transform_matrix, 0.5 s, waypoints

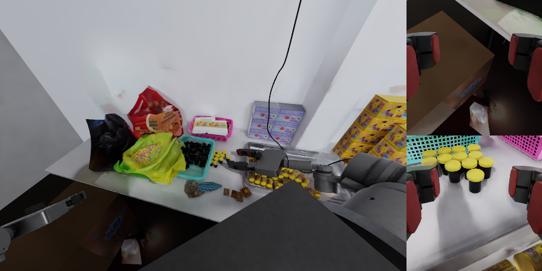R 598 -483 61, 80 39 -45, 44 -90 0, 106. L 707 429 104, 73 3 -68, 3 -100 -1, 106. Base. Head -27 38. Camera 127 -27 756, 70 -34 -63, -45 -90 -2
right matrix: 0.403 0.435 0.805 0.598 0.198 -0.900 0.388 -0.483 0.893 0.003 -0.449 0.061; gripper: 0.106
left matrix: 0.682 0.026 0.730 0.707 0.009 -1.000 0.028 0.429 0.731 -0.013 -0.682 0.104; gripper: 0.106
base: 0.000 0.000 0.000
head: -0.471 0.663

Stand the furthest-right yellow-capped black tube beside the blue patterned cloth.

right matrix: 0.405 0.437 0.803 0.624 0.200 -0.899 0.389 -0.475 0.892 0.003 -0.452 0.041
left matrix: 0.683 0.027 0.730 0.706 0.009 -1.000 0.029 0.430 0.731 -0.013 -0.683 0.104
head: -0.470 0.662
